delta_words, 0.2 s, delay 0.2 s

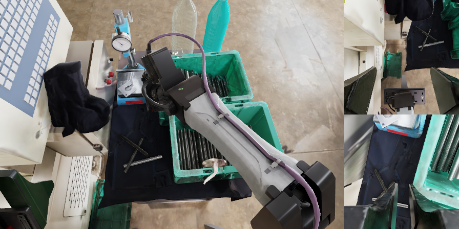R -59 532 299, -38 75 54, 92 22 33, 17. L -246 337 35, -4 59 81, 100 0 4, 87. Camera 706, 0 90 44, 100 0 0

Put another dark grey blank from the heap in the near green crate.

R left 55 up 2 near 45 tipaway 3 ccw 9 tipleft 11 L right 0 open 1
